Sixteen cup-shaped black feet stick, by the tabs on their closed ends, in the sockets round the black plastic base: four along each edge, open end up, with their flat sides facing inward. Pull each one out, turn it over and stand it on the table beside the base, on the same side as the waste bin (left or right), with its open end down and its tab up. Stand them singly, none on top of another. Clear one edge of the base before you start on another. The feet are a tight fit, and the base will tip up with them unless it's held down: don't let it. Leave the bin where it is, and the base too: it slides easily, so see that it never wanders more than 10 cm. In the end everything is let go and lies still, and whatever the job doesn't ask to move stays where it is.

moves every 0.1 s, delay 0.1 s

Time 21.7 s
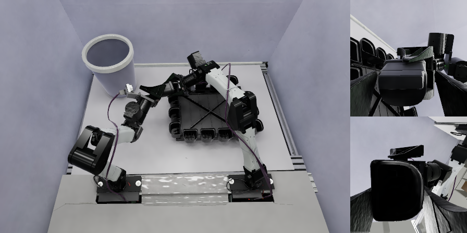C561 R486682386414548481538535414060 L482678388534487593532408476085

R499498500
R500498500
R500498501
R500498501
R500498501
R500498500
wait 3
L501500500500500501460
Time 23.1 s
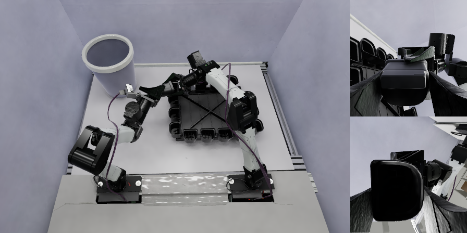C561 R486682386414547481538535415060 L482678388534488593531408476063

L500500500500500500460
R500500501500500500527
R501500501500500500527
R504501500500500499525 L498500498500501501490
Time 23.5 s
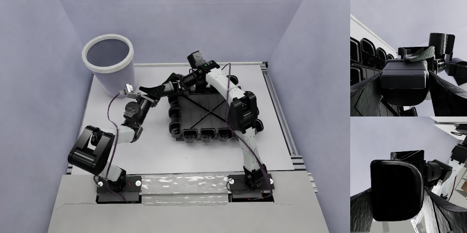C561 R486682386414547481538535415060 L482678388534488593531408476063

R507503499500499499500 L496501496
R520508503503498497500 L482508491497499505490
R533513508507498495500 L468516487494496509490
R555518514516497490500 L449533480489490518490
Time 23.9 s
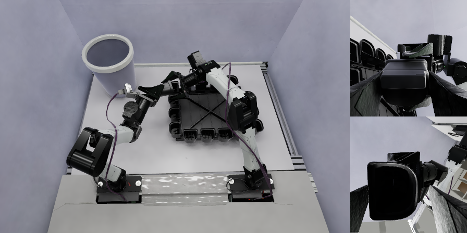C561 R488682385415548480540538417086 L479676387533487593532408476063

R571526518522497485500 L439548476485486524490
R582530515526495480500 L433560473481483529490
R586528510529493476500 L430568472478482531490
R588524503529489473500 L430573470474483532490
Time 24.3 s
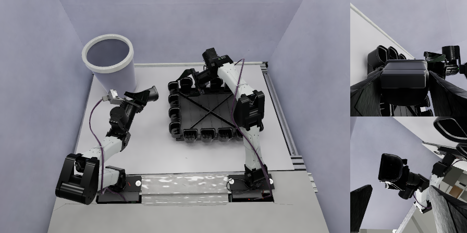C561 R504686392419557489544548424086 L463679381523496597547413485063

R589519499529487472500 L429574468472483532490
R591517497527484470500 L429573466470484532490
R593519498524483468500 L430572464468485531490
R595521499521482467500 L429570462466486530490
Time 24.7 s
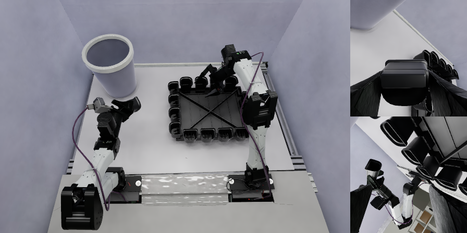C561 R532693396436577503564556447086 L438691372498517599571430513063

R595520500519481466500 L430567460464487528490
R596516502517479465500 L430559458463488526490
R596513503516478465500 L431549458463490524490
R596512505513476465500 L430538459463492522490
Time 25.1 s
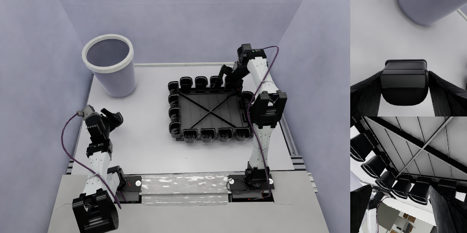C561 R559699399458590510585543469086 L415706361473542586579458545063

R596517505509476465500 L430533459462493520490
R591520507505478467500 L434531463466494516490
R586528509501479469500 L439531467470494512490
R568535507497485475500 L459531476479497508490
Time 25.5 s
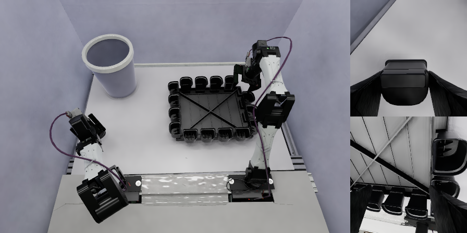C561 R584700402482597518598520493086 L393715349455562565576488564063

R552537504495489481500 L475531485486499505490
R533528502496494487500 L490524493492501503490
R521523500497496492500 L496520496495501502490
R514519498496499494500 L499518494496500501490
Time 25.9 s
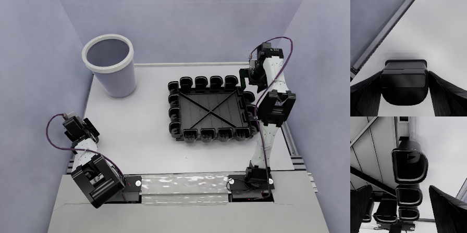C561 R596707404494599516600505505086 L386721345452568555575500566063

R512517498496500495500 L500516493496500500490
R511514498497501496500 L500514494496500500490
R511514498497502496500 L500513494496500500490
R510514498497502496500 L501514494496500500490
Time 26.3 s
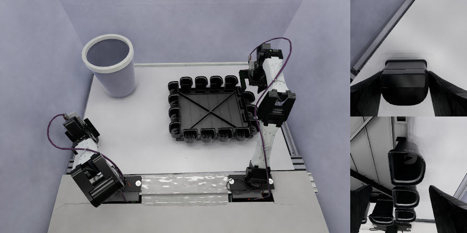C561 R597708404495599515600504507086 L385722345452568555575500566063

R510514498497502497500 L501513494496500500490
R509512498497502497500 L501512494497500499490
R507509499498502498500 L501508496
R504506499 L499503498
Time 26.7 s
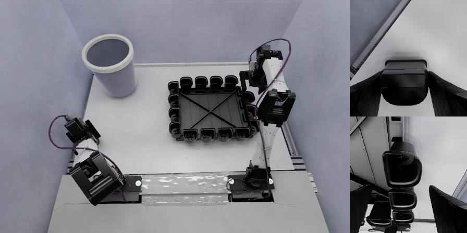C561 R599710403497599514600502506086 L386725344452570553576502565063

R501503499
hold
hold
hold
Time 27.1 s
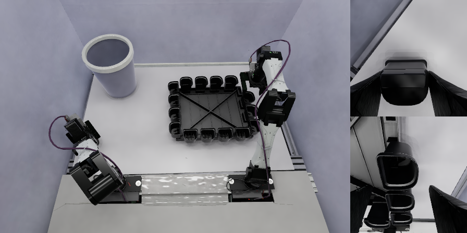C561 R600711403499599513600501505086 L385725343452570553575502566063

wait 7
L501505500
L501509500
L501508500500500500519
L499502502500500501519
L502499499499500500518
R498500500 L505499496497500498500
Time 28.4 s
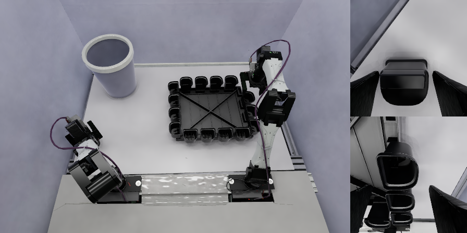C561 R600711403499599513600501505086 L386728343452570553575502566080

L510488491496500497500
L514478486495500495500
L523458489497502496500
L529444495498504496500
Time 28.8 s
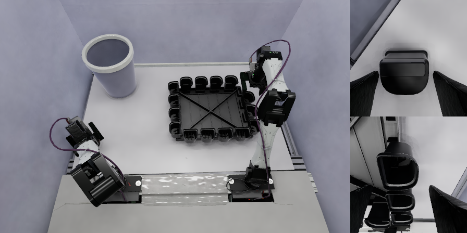C561 R600711403499599513600501505086 L388726340454573550575502566081

L548445504498508495500
L564454509496511493500
L577468510494513491460
L579474509493512490460
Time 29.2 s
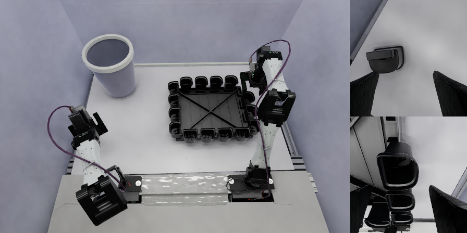C561 R600711403499599513600501505086 L402709346462572559584500554075

L578477508494510491460
L577476510495509492460
L578480512496509493463
L578481513496509493481
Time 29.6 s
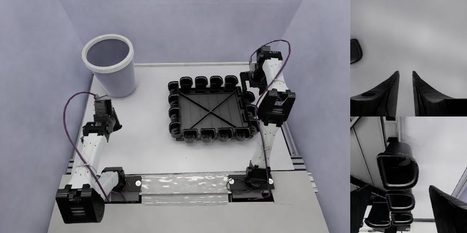C561 R600711403499599513600501505086 L429702352483577561594495534009

L579484514497509493500
L579484515497509493500
L581487515497510493500
L582489516498511493500
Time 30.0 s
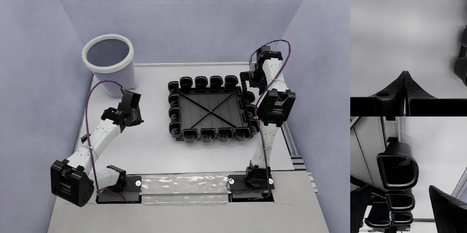C561 R600711403499599513600501505086 L457700357499581559598489516000

L584492515498511494500
L586494516498512493500
L589495517499513492500
L591497516499514490500
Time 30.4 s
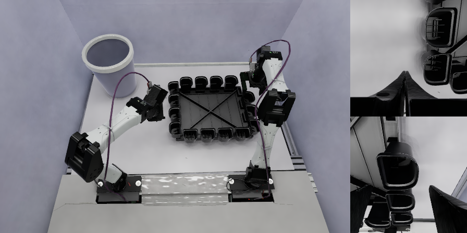C561 R600711403499599513600501505086 L482701362511584553599487501000

L591501514499515490500
L593503513498515490500
L593506512498516490500
L593508511497516491500
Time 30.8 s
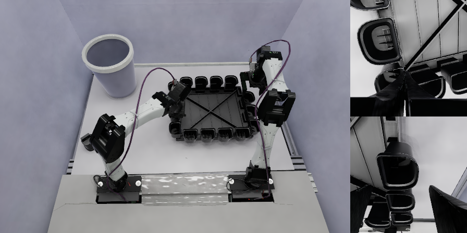C561 R600711403499599513600501505086 L509706368524585548597481486000

L590513508497517491500
L589516507497517492500
L583521506498517492500
L580524506499516492500
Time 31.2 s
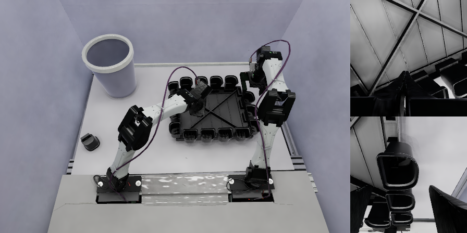C561 R600711403499599513600501505086 L535715373536584540592473473000

L559526504499513494500
L543524503500509495500
L523514499500506497500
L515503499501504497500
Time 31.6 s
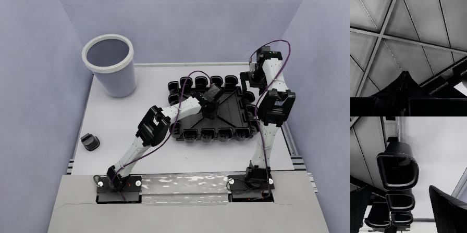C561 R600711403499599513600501505086 L551728376542584534588470464000

L513492499502503496500
L513487499502502496500
L511488498502502497500
L510489497501502498500
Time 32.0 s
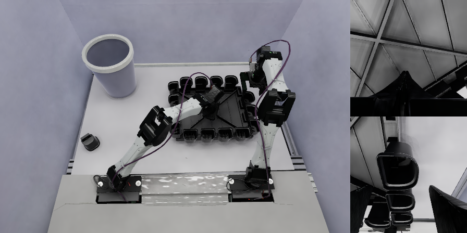C561 R600711403499599513600501505086 L552730376543584533588469464000

L510489497501502498500
L510489497501502498500
L507492496
L503497495
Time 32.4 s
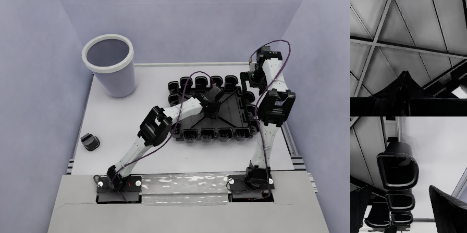C561 R600711403499599513600501505086 L554728377545582534587468463000

L499502496
L498502498
L498502500
L498502500
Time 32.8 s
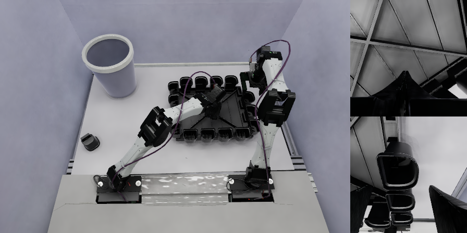C561 R600711403499599513600501505086 L555727375546582533586468462000

hold
hold
hold
R499508500 L499508501
R498518500 L499517502
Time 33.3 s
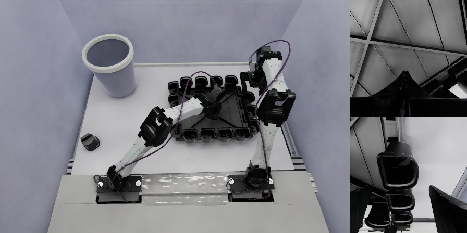C561 R600712403499599513600501505086 L555727375546583533587468462000

R498524501 L499522502
R499521505503500500500 L499527501
R499515510506500499500 L498528499
R499512512507500499500 L497525499500500501500
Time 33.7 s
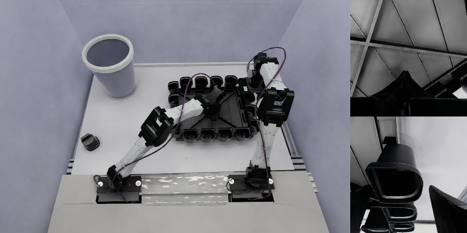C561 R600721400498600507600502504086 L555731375545583533587468462000

R499504511507500499500 L496521499500500502500
R499496512507500499500 L495519499499500502500
R499490511506500499500 L492520498499500503500
R499488508505499499500 L490522496498499504500
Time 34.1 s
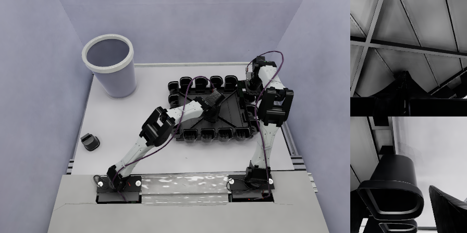C561 R600726401498600508600501504086 L554735375544584532587469461000

R498487507504499499460 L487527494497500506500
R498487507504499500460 L484531492496499508500
R498486507504499500460 L480538489494499510500
R499486507504499499460 L476544487493499512500
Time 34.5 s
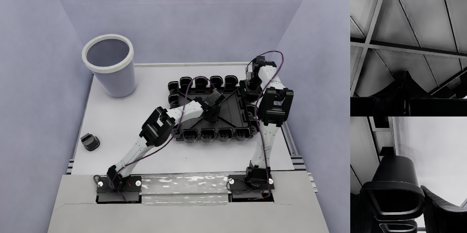C561 R600726401498600509600501503059 L554735375544584532587469461000

R499486507504499499460 L453573472487500523500
R499486507504499499460 L430603457480500534500
R498478509506499499490 L408623443475500543500
R498471511508499500490 L387641430470501552500
R498463512511499500490 L389638431470501551500
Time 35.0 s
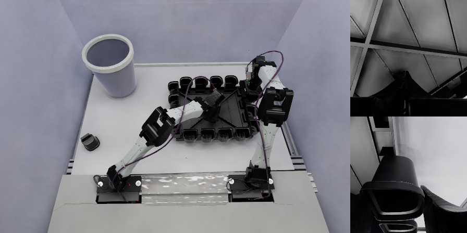C561 R600726401499600509600501504059 L554735375544584532587469461000

R498453514513500500490 L390633432471501550500
R498444515514500500490 L390631432471501550500
R497435515516499500490 L391632432471501550500
R497428514516499500490 L391632432471501550500
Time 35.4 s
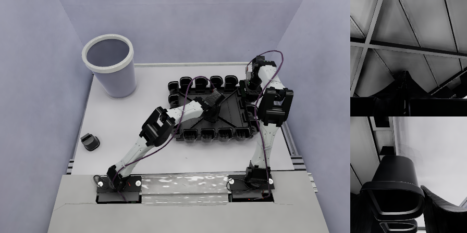C561 R600726401499600509600501504059 L554735375544584532587469461000

R497426513516499500490 L391632432471501550500
R497433512515500500490 L391631432471501550500
R497458502508500501490 L391631432471501550500
R497487494 L391632432471501550500
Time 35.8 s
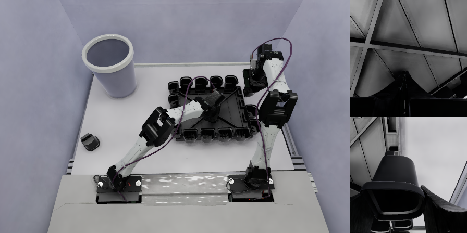C561 R600707407500597524600499504059 L554735375545584532587469461000

R498501492497500502490 L391631432471501550500
R498501495 L390632432471501550500
R499501497 L391632432471501550500
R499501497 L391632432471501550500
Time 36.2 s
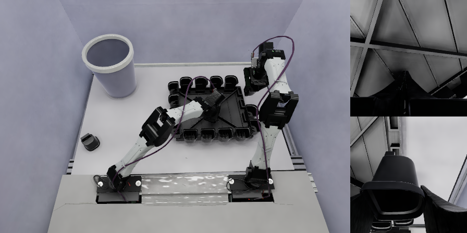C561 R599705406499597524600500504059 L554735375545584532587469461000

L391632432471501550500
L390632432471501550500
L391632432471501550500
L391631432471501550500
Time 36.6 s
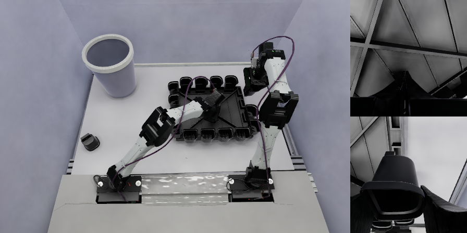C561 R599705406498597523600501504059 L554735375545584532587469461000

R500499498 L412612446476500541500
R499497498 L434592460482500531500
R494487505506498502490 L453568472487500522500
R490477511512496505490 L473547483492500514500
R477467508521492509490 L487519492496500506500
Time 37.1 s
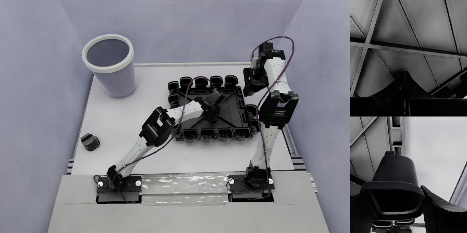C561 R598705405497597523600502505059 L554735375545584532587469461000

R466459505529488511490 L500490499501500498500
R451456498535484514490 L497475498500499495500
R441453500540481516490 L495459497500498492500
R431459500542477519490 L485441495498494482540
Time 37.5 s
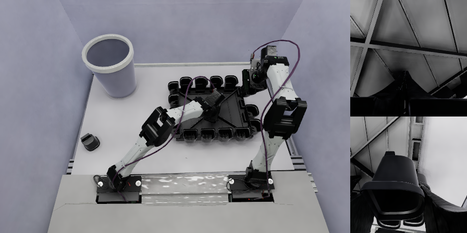C561 R589699398484591537598513512059 L554735375545584532587469461000

R426465499541474521490 L478423495496490472540
R424468497540473522490 L467413496494485462540
R423466496539472522490 L464408502493482455540
R422463493539471523490 L460412499491483450540
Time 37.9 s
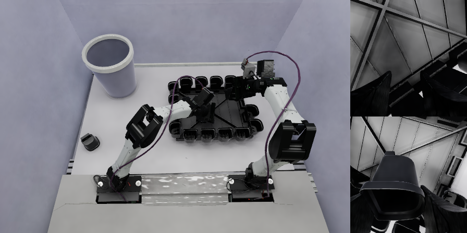C561 R569694389457572555589525537059 L543723369555578530583452471049

R422460490538470524490 L459418493490485448529
R423459487537469524490 L456420487489489447508
R424459484536469523490 L453418484489493446500
R425458480534469522490 L450414482491497446500
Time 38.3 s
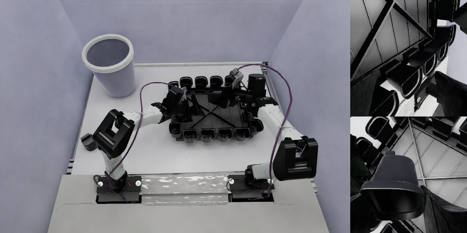C561 R550691382432548556572529562059 L528709367574558534564424492085

R426458477533469521490 L446413480493501447500
R429459475531471520490 L447421478495504452500
R431462473529472519490 L449429476496507458500
R438472476522478515490 L463446479498508468500
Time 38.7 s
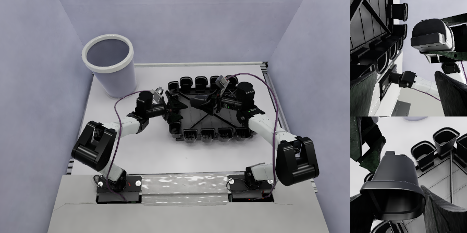C561 R528686373411521540545524586059 L510692364589524538523403507085

R445482479515483511490 L474460482500507477500
R462486485510490508490 L488472484502506485500
R474487491508495506490 L494484487502505491500
R487489500507499504490 L499492491501503494500
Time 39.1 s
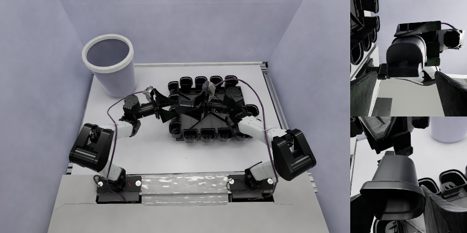C561 R509681362402506520520516597059 L501679361594500535497400509085

R493493504505501503490 L501497495500502497500
R496495507504502502490 L506500498
R497495508504502502490 L511499500
R497495508504502502490 L515497502
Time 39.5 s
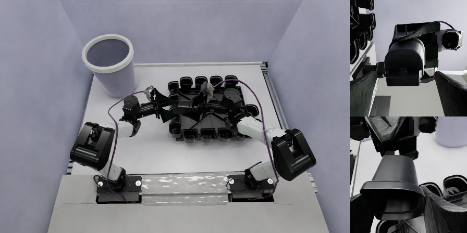C561 R508680361402505518518515597059 L501679361595498533495401510085

R497495508504502502490 L518494504
R497496507504502502490 L515491507502498497500
R497496506503502502490 L512492508501497497500
R498496504503501501490 L506493507501496498500
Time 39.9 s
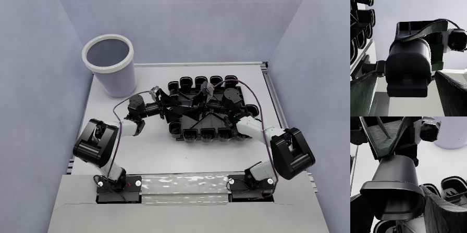C561 R507679362402503519519513597059 L506680360596499530496401511085

R499496502 L503492506502497498500
R500498501 L501490505502497498500
L500491504502497498500
L500492503502497498500
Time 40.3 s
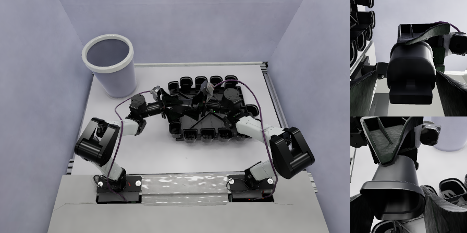C561 R507679363402502520520512597059 L508680361595499530495401511085

L500493503501498498500
L500493502501498498500
L500493500
L500493500
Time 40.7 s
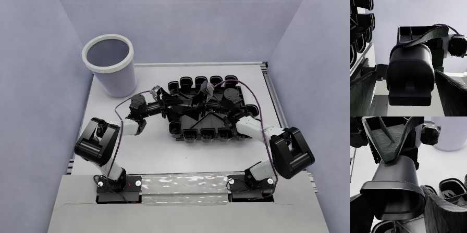C561 R507679363402502520520512597059 L508679362595499532495401511085

L500494499
L500495499
L499496499
L499497499
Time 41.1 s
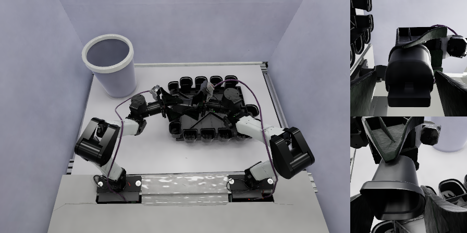C561 R507678363402502520520512597059 L508679363594498533494401511085

L500498498
L500498499
hold
hold
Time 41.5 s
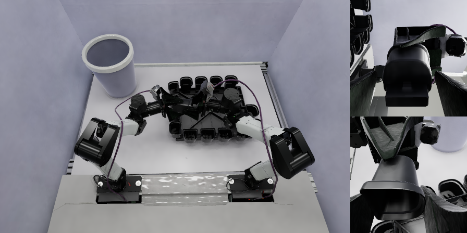C561 R507678363402502520520511597059 L508678362594497533493401510085

hold
hold
L500500500500501500460
L501500500500501500460
